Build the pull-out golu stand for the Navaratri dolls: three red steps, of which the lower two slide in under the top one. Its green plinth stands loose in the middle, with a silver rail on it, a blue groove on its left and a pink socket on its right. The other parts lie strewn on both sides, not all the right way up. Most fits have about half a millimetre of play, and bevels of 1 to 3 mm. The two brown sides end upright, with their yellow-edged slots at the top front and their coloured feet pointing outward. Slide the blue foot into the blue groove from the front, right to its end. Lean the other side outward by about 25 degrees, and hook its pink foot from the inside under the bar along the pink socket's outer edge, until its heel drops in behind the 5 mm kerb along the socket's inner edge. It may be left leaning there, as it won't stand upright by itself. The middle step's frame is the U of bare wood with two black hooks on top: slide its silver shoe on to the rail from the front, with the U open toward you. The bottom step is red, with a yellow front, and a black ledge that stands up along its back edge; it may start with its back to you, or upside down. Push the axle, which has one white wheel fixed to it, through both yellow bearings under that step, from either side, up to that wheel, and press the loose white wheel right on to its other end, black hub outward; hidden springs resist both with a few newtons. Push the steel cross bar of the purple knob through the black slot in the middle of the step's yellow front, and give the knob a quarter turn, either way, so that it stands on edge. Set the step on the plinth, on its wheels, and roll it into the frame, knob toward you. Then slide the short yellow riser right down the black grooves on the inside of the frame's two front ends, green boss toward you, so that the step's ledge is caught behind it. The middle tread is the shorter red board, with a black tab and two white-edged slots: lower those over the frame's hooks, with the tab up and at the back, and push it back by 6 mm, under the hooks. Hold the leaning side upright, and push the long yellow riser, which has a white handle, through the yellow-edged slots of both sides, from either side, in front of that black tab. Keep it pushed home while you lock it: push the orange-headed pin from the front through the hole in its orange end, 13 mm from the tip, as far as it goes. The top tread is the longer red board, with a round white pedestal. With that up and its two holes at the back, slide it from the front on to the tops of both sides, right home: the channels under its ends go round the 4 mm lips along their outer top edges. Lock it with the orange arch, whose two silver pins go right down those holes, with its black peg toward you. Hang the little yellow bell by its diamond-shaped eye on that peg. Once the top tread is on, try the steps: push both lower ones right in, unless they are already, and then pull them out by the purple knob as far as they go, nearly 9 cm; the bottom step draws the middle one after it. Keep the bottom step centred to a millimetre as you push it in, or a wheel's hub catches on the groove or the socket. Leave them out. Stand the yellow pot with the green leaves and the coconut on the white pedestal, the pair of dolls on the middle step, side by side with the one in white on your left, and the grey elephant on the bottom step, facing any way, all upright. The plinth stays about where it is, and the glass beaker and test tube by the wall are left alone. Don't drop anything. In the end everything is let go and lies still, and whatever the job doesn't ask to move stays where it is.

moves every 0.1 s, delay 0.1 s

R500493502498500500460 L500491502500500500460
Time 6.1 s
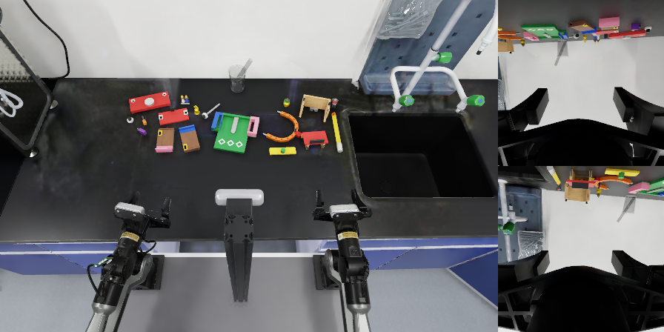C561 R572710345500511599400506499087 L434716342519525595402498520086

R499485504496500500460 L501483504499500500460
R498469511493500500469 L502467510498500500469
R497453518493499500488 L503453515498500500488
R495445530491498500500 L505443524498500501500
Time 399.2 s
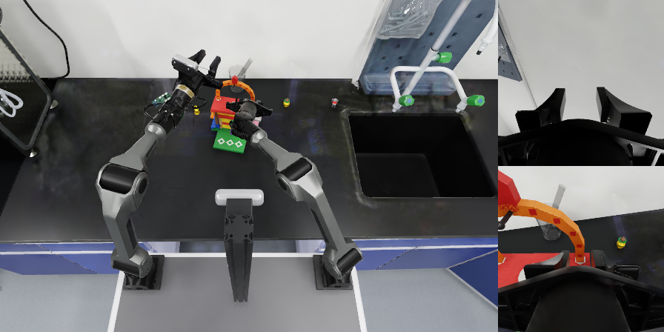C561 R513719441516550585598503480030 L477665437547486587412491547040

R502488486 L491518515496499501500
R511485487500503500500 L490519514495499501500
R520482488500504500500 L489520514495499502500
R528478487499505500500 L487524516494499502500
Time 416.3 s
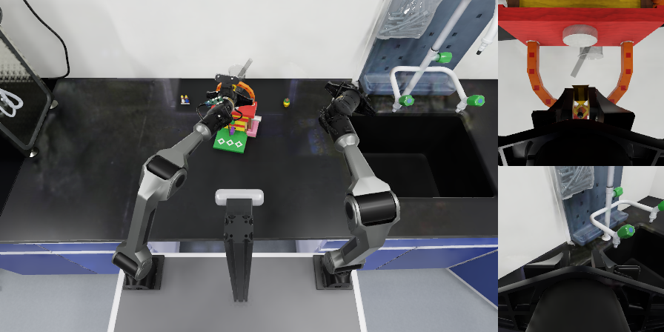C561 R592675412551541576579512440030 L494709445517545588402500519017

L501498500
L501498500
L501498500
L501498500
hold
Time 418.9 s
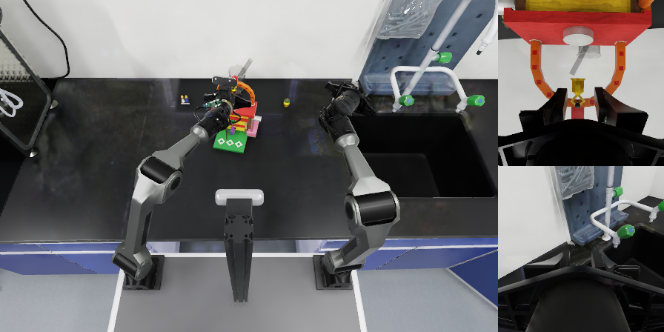C561 R592675412551541576579512440030 L492707441516545588402501518035

L502499496
L502499497
L502499497
L501499499
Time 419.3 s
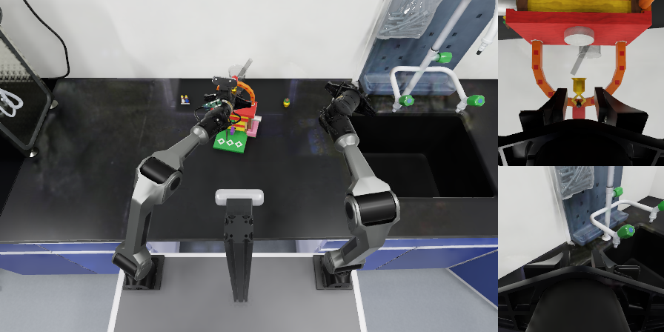C561 R592675412551541576579512440030 L492707440517545588402500518035

hold
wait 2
L497499491499499501500
L493497483497498501500
L492510478492498502500
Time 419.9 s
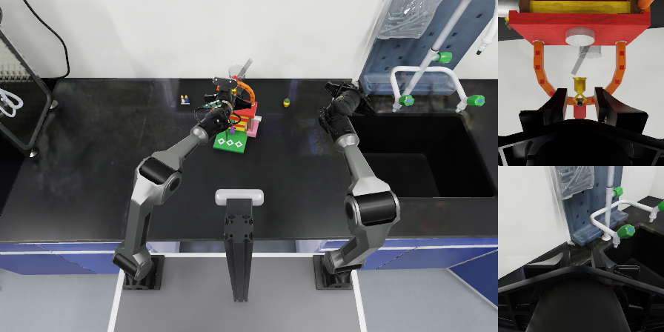C561 R592675412551541576579512440030 L492706438516546588402500518035

L492525477488498503500
L494533480487499504500
L495540484486499504493
L495542488487499503493
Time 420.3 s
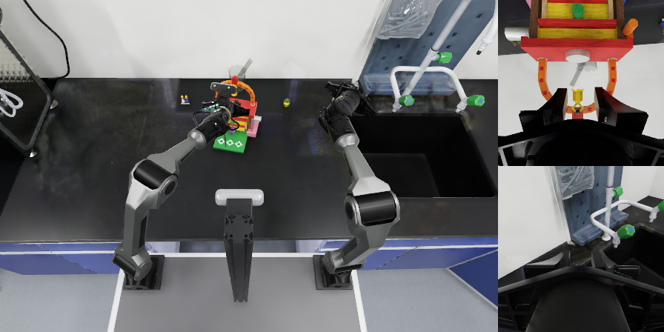C561 R592675412551541576579512440030 L490713431513556582401499517032

L495544490487499503500
L495548491487500503500
L498553490486501503500
L500555489486502503500
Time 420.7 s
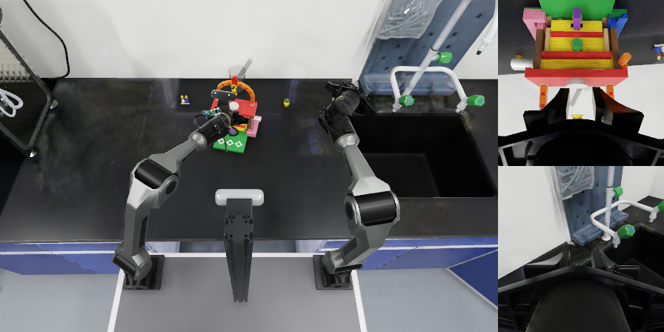C561 R592675412551541576579512440030 L489723427512565575402499517029

L501550490488502502500
L500545494490501501500
L499539498492500501500
L500533501494500500500
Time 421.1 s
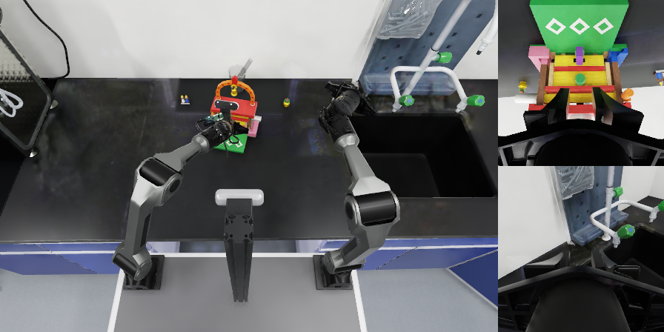C561 R592675412551541576579512440030 L490733424512572568402498519029

L500529502495500500500
L501523502496500499500
L501517503497500499500
L501514505
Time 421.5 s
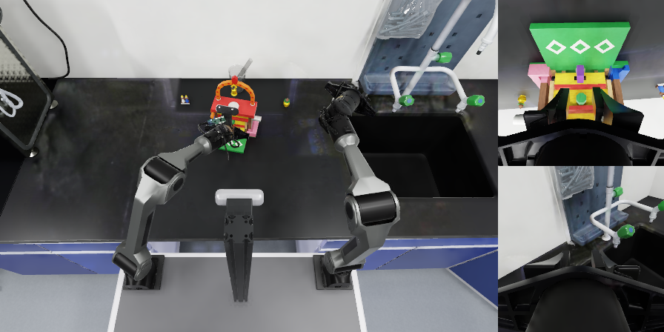C561 R592675412551541576579512440030 L490741423511576564402498519029

L501514506
L500515506
L500516506498500498500
L500514506
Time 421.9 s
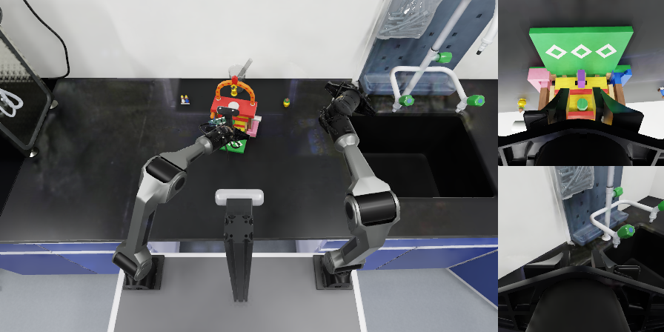C561 R592675412551541576579512440030 L490743424511576564402498520029

L500511505
L500508504
L501507503
L500507504
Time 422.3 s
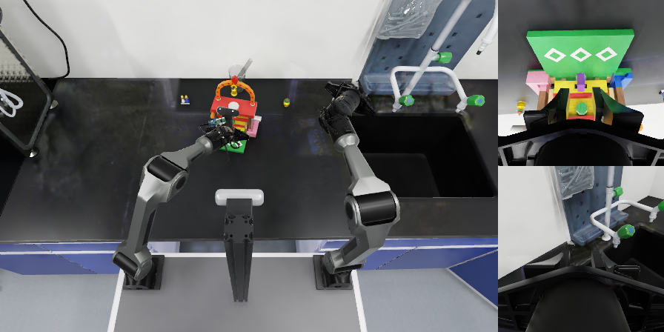C561 R592675412551541576579512440030 L490744424511577563402498520029

L500507503
L500506502
L500504501
hold
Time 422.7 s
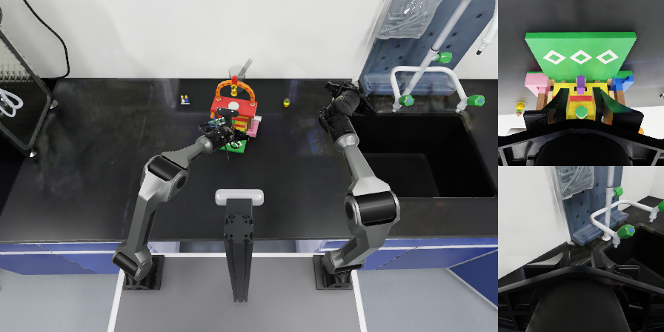C561 R592675412551541576579512440030 L490746425512577563402499520029

hold
hold
hold
L501503504
L501507507
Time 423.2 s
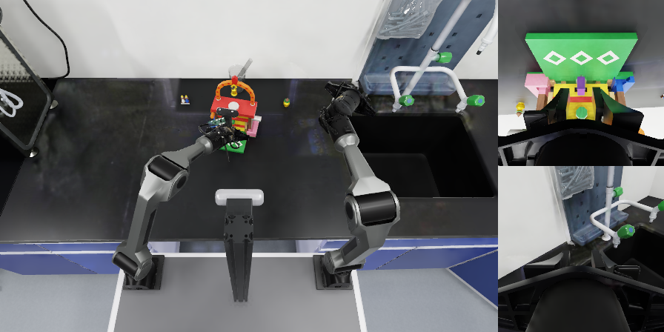C561 R592675412551541576579512440030 L490746425512577563402500520029

L501510509
L501511509
L501508507
L502506506
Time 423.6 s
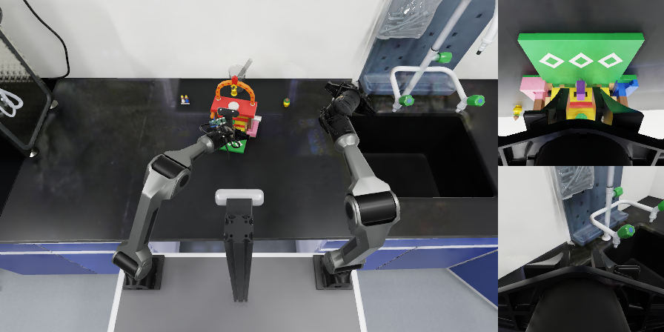C561 R592675412551541576579512440030 L490750428512577562402499520029

L502505506
L502504506
L501504505
L501504505
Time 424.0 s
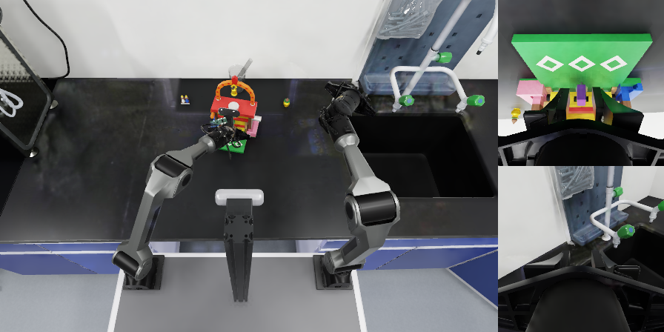C561 R592675412551541576579512440030 L491752430512577562402499520029

L500502503
L500499502
L500498501501500499472
L501497501501500499472
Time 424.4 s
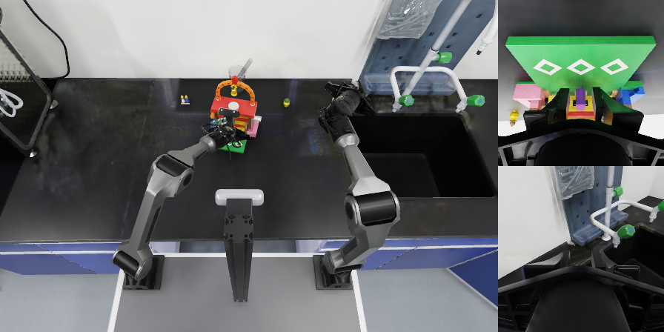C561 R592675412551541576579512440030 L491754431512577562402499520014

L501497500501500499487
L500497500501500500490
L500498500501500500490
L500498500500500500490
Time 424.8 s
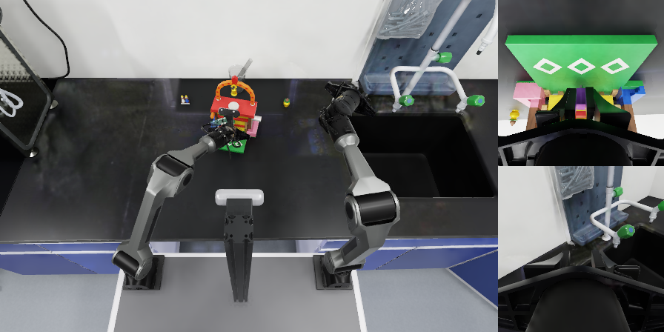C561 R592675412551541576579512440030 L491754431512577563402500520011

L501498500
L500498499
L500498499
hold
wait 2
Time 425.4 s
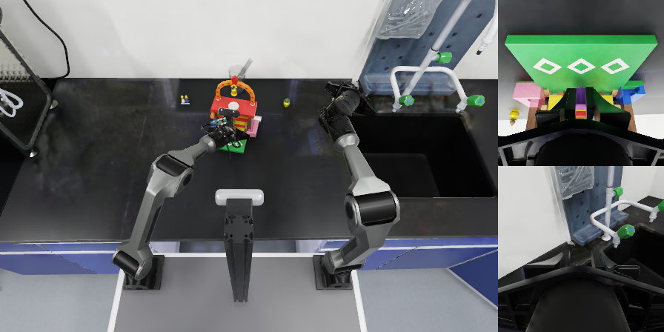C561 R592675412551541576579512440030 L491754431512577563402500520011

hold
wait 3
L499501501
L499502503499499500490
L499502503
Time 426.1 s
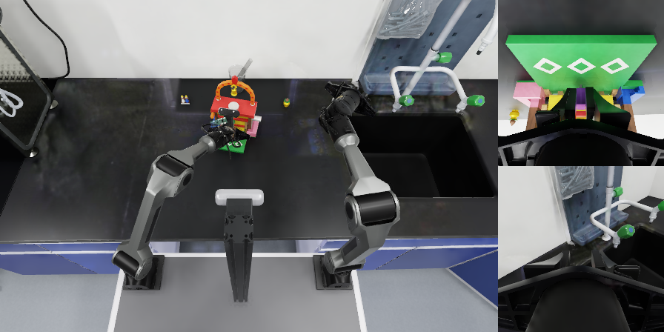C561 R592675412551541576579512440030 L491753431512577562402500520011

L499502503
L501502503
L503500504501501500490
L503500496
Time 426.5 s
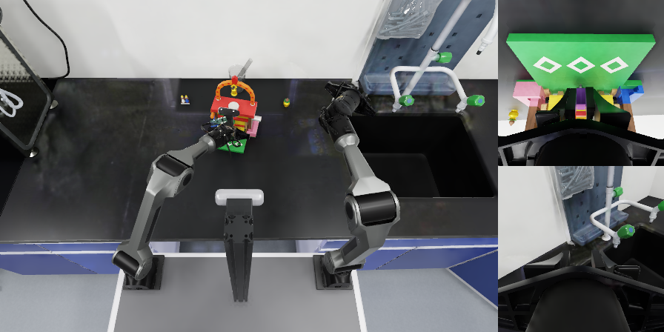C561 R592675412551541576579512440030 L491753431512578562402500519011

L503500487
L500501478
L499501474
L499501473
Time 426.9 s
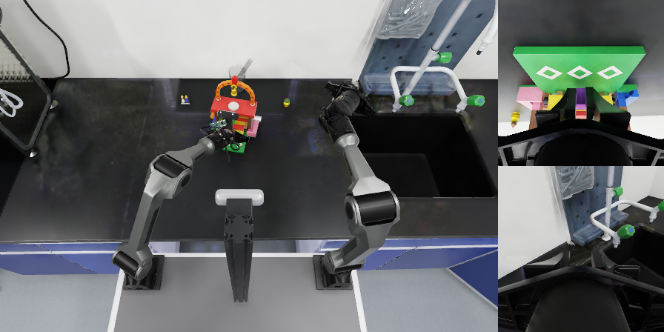C561 R592675412551541576579512440030 L489753425511578562402499519011

L498501474
L499501475
L499502476
L499503478500501500490
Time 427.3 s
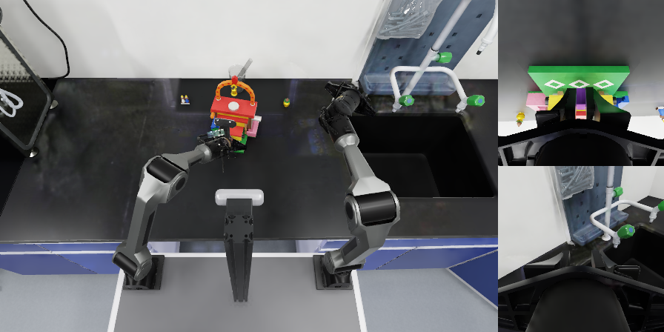C561 R592675412551541576579512440030 L488753417512577563402500519011

L499503481
L499504485
L499504488
L499504489
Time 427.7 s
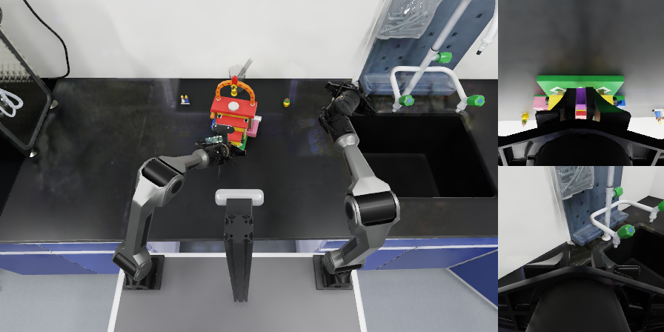C561 R592675412551541576579512440030 L487753411513577563402501519011

L499504490
L500505492
L500505495499500502490
L500506496
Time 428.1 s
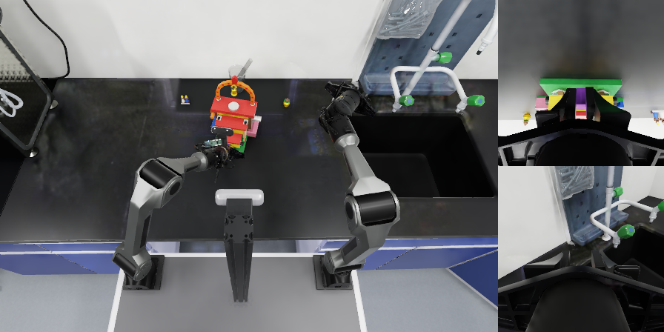C561 R592675412551541576579512440030 L487752409514577563402502519011

L500507496499500503490
L500507496499500503490
L500507496499500503490
L499506499
L498505502
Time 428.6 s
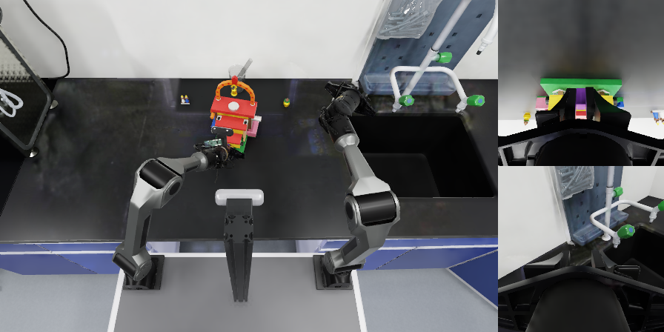C561 R592675412551541576579512440030 L487752409514577562402502520011

L498505504500499502490
L497505503
L497505503
L497505503
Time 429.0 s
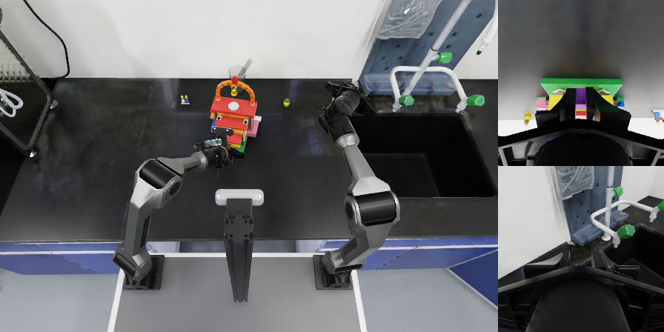C561 R592675412551541576579512440030 L487752409514577562402502520011

L498505503
L498506502
L497506503
L497505502
L497504502
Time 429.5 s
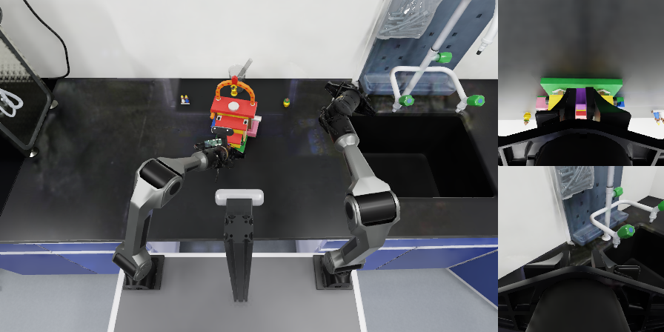C561 R592675412551541576579512440030 L487753409514577563402502520011

L497504501
L498503500
L498502499
L498501499
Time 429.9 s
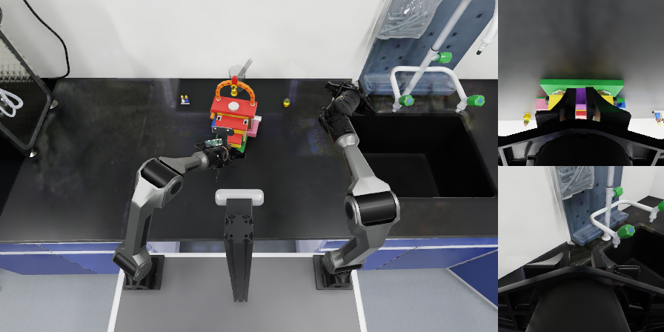C561 R592675412551541576579512440030 L487753410514577563402501520011

hold
hold
hold
hold
R496503505501499504518 L500501500500500501520
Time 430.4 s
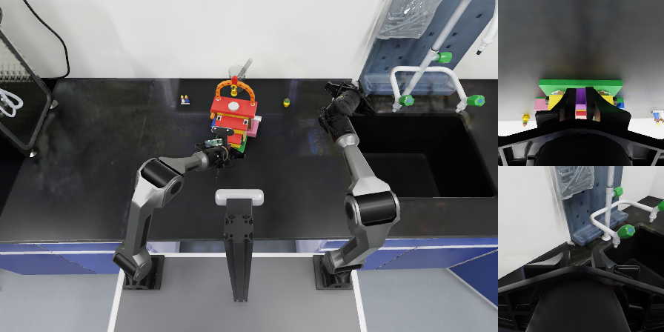C561 R592675412551541576579512440030 L487753410513577563402501519011

R491506510502498507518 L500501499500500501520
R485514516504498513508 L500500499500500500515
R480520521504498517500
R476525524505499521500
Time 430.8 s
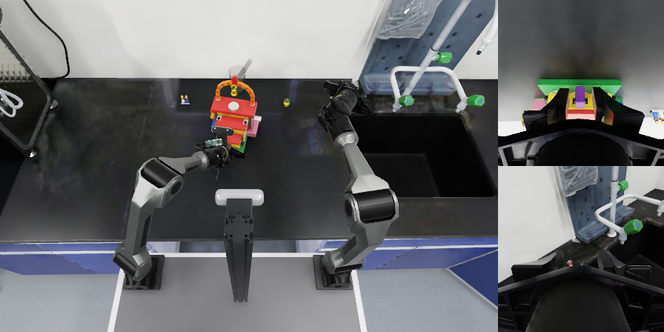C561 R589679416546544577578521441047 L486753410512577563402500519030

R473526526505499524500
R471525526506499526500 L500496491499501500500
R470523525506499526500 L499490484
R471521523506500526500 L497483480
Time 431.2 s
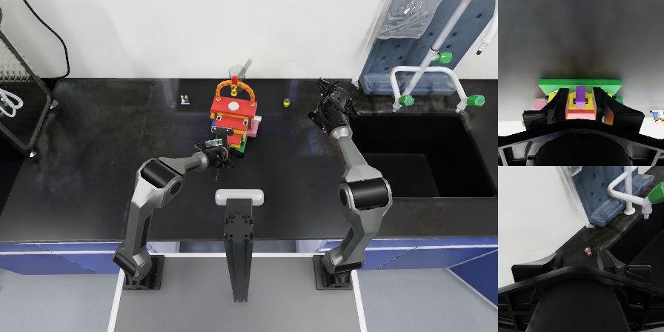C561 R583688423537550578571539441047 L486752409513577563402500519030

R471520522506501527500 L496478480
R472517519506501526500 L490471488502498499500
R473513517506502525500 L486466495504496498500
R477508514505501521500 L485469499504495497500
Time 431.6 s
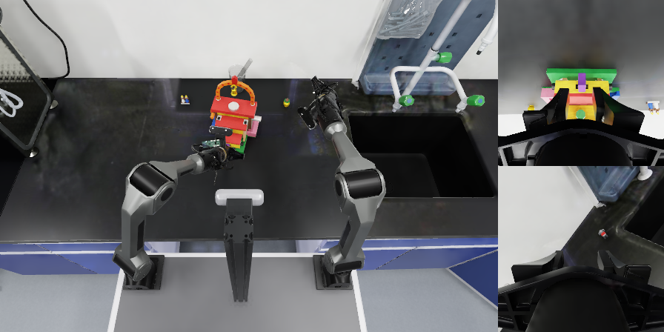C561 R576699430526555579555558441047 L485742404514575565402501519030

R479504512505501518500 L486470505505495496500
R480501511505501517500 L487471510505496496500
R480500510506501517500 L486470513506496495500
R480499510506501518500 L487468515507496495500
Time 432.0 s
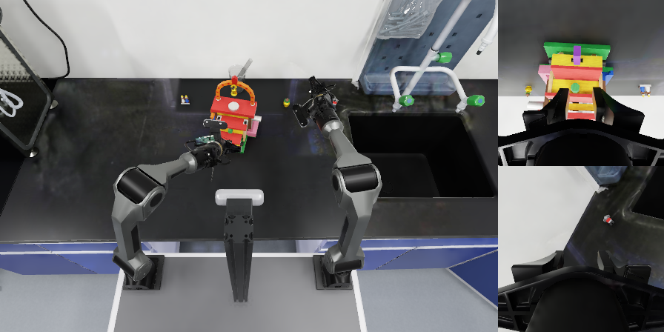C561 R572704434521557579545566440047 L482731406514570570401505516030

R478500510506501519500 L487463518508496494500
R477500511506501520500 L486460520509496494500
R477499512506502521500 L485459521509497494500
R480495509506501517500 L489470516507498496500
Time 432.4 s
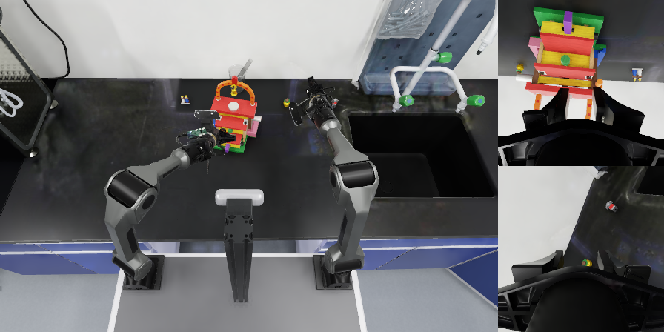C561 R568708437515559580533573440047 L477719411514563577401509510030

R481494509506501517500 L489469515507499496500
R480494509506502518500 L488467515508498495500
R478495511506502521500 L486461517510498495500
R480493509506502518500 L490468514508499495500
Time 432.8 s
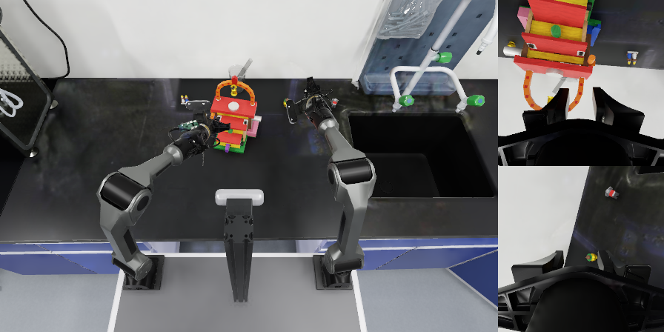C561 R566712439512559580523576440047 L473711415513557581401512507030

R480492509507502518500 L489467513508499496500
R481491510507503519500 L487464512509499496500
R479491511507503521500 L485459513510499495500
R481488509507502518500 L488467511508499496500
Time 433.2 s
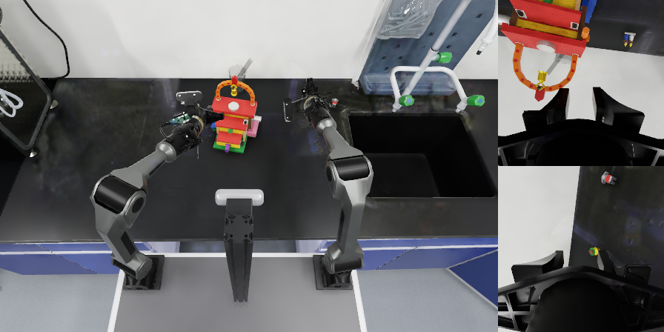C561 R563716441507560580509579440047 L467700419511549587401516503030

R481488509507502519500 L488466510508499496500
R480487510507503520500 L487464508509499497500
R480488511508504522500 L484459508510499496500
R483485509508503518500 L488467507508500497500
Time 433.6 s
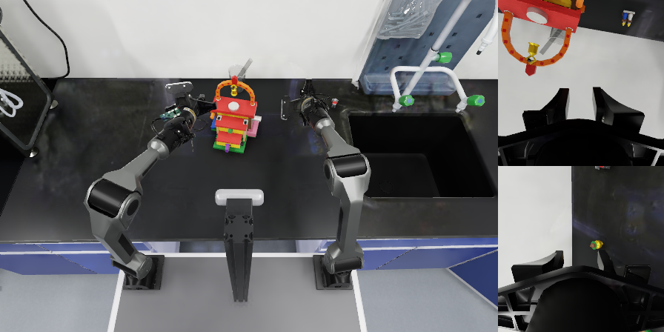C561 R560720443503560580496580440047 L462689421509541591402519501030

R482485510508503520500 L485467506508499497500
R481486511508504522500 L483465505508498498500
R481485511508505523500 L483465504508498497500
R481485512508506524500 L484465503509499498500
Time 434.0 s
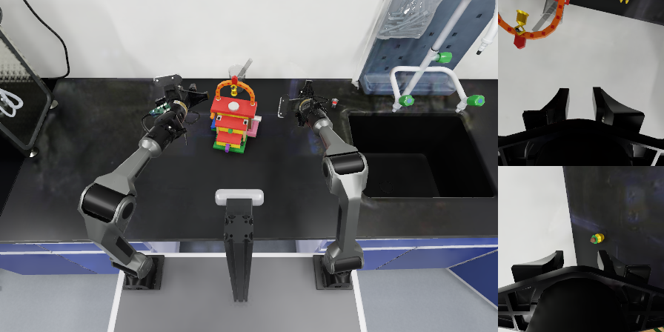C561 R557724445499559581483579441047 L456679422506534594403522498030

R482483512508505523500 L486470502508499498500
R482481512508505522500 L489474501507500498500
R484479510508504519500 L494480502505501499500
R486479510508505519500 L496482502505501500500
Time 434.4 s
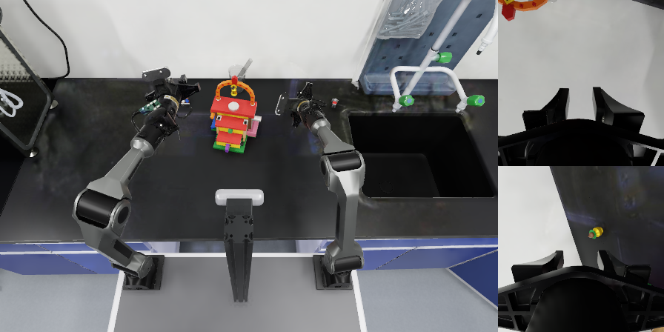C561 R555727448496559581468576443047 L451671421503528596403525496030

R487478510509505519500 L497484503505501500500
R487478510509505520500 L497486502504501499500
R488476509509504518500 L498488503503502500500
R488475509509504517500 L500492503503502500500
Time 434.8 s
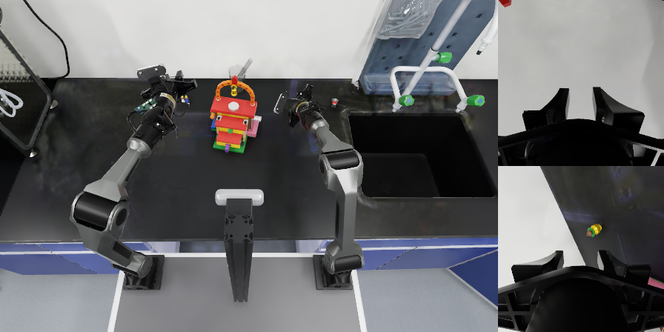C561 R553730449494558581458572445047 L449668421502525597403525496030

R489475510509505517500 L502495504502502501500
R490474510509505517500 L503497504502502500500
R490473510509505517500 L503498504501503501500
R490472510510504516500 L503498504501503501500
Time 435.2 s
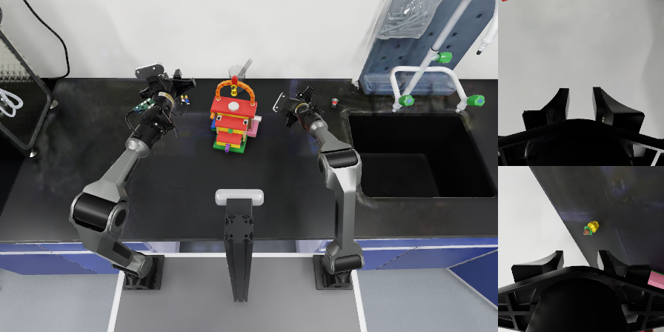C561 R552733450493558581450568447047 L449667421502525597403526495030

R490470509510503514500 L504498504501503501500
R491468507509503512500 L504499503
R492467506509502510500 L503501503
R492467506509502510500 L502503502
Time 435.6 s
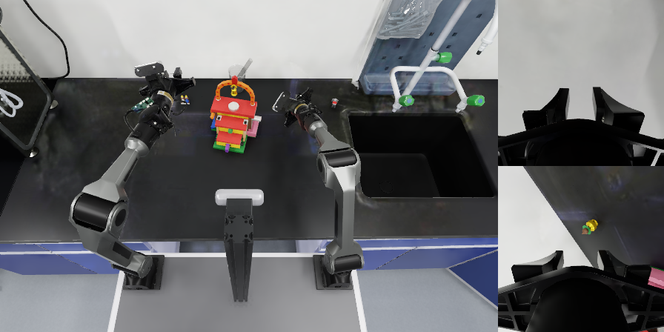C561 R552733451492557582446566448047 L449665421504523597403525498030

R493467506509502509500 L501503502
R493467506509502509500 L500502501
R493470505508501508500
R495476503506501505500
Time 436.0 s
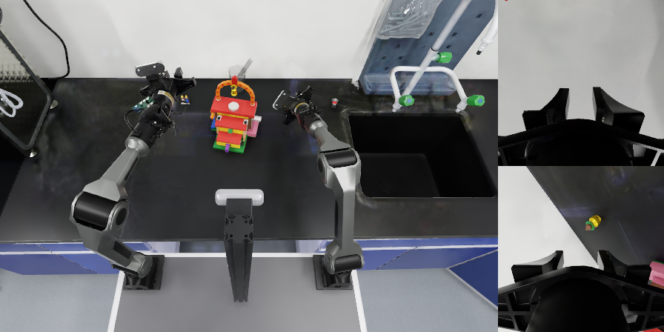C561 R551729452490553584442566452047 L450666422504524597403525498030

R496486502504500503500
R498495501
hold
hold
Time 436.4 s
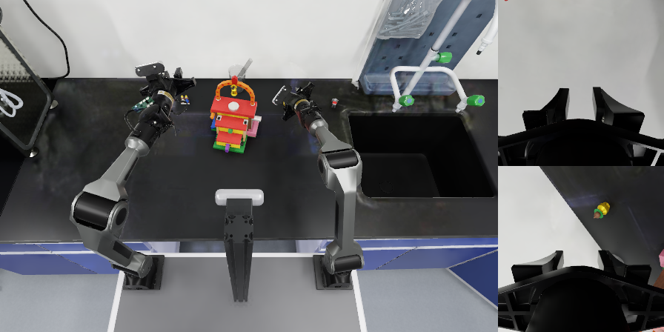C561 R550725453489549586439565455047 L450666422504524597403525498030

hold
R499503501500501502500
R499504502500502504500
R497508505500504510500
